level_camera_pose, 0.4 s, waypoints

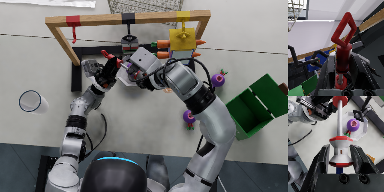R -5 750 241, -46 86 22, 62 13 78, 33. L -80 756 306, 54 -61 58, -48 -79 -38, 18. Camera 927, 0 97 25, 100 0 0
R499687310454586522562513578033 L480689327554439558452421462018

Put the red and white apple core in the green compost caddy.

R531680292459587527571512569000 L480689327554439558452421462001
